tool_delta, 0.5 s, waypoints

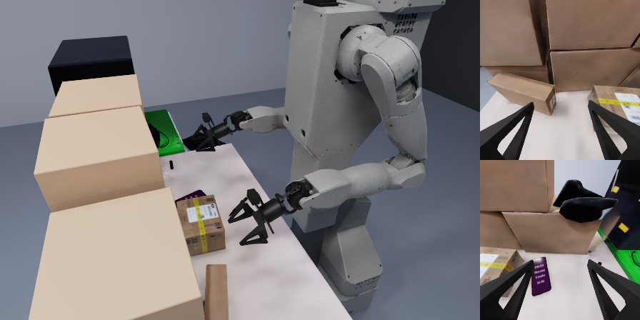R -186 667 1097, -89 35 -31, -33 -1 94, 89. L -8 675 618, -87 36 -35, -37 1 93, 89. Camera 900, 0 56 83, 100 0 0

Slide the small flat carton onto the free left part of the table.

R503499498 L504487505488493520500
